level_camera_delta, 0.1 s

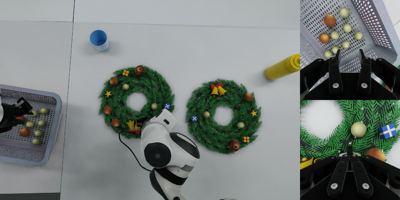R 16 834 51, -4 94 35, 100 2 6, 0. L -442 701 42, -2 100 1, 67 1 74, 42. Camera 867, 1 99 15, 100 -1 0

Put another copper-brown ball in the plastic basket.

R507514499499501498501 L587486488499499498499
